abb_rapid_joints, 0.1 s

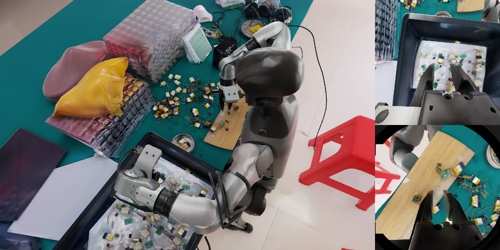R joints -64 -93 77 -30 16 -4 56, 143 -152 64, -22 36 -91, 86 51 -1, 20. L joints -75 92 -63 13 -37 0 -87, 258 231 149, -3 -50 -86, -100 5 0, 30. Camera 62 418 867, 20 -47 -86, -92 -40 0
T_ROB_R: MoveAbsJ [-63.5,-92.9,76.8,-30.4,16.4,-4.3,56.0], vmax, fine, tool0;
T_ROB_R: g_MoveTo 19.7;
T_ROB_L: MoveAbsJ [-75.5,91.9,-62.9,13.1,-37.1,-0.4,-86.7], vmax, fine, tool0;
T_ROB_L: g_MoveTo 30.2;

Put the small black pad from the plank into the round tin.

T_ROB_R: MoveAbsJ [-59.1,-96.9,79.3,-25.7,11.6,-16.4,52.9], vmax, fine, tool0;
T_ROB_R: g_MoveTo 19.0;
T_ROB_L: g_MoveTo 30.3;
